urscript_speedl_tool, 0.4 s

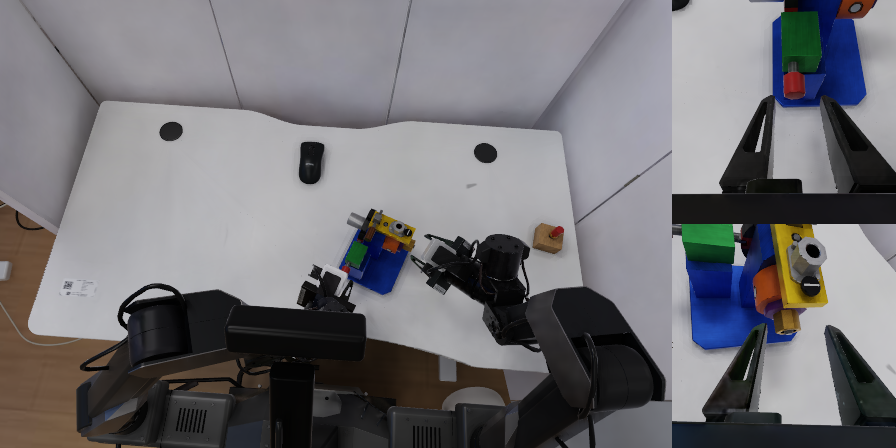R 180 804 274, -55 55 63, 56 -33 76, 43. L 18 838 218, 38 55 75, 89 -1 -45, 33. Camera 947, 1 93 38, 100 -1 0

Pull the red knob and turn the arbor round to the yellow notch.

speedl(in_tool([-0.048, -0.013, 0.010, -0.09, 0.25, -0.61]), a=5) # right
rq_move(134) # right
speedl(in_tool([0.000, 0.000, 0.000, 0.00, 0.00, 0.00]), a=5) # left
rq_move(163) # left
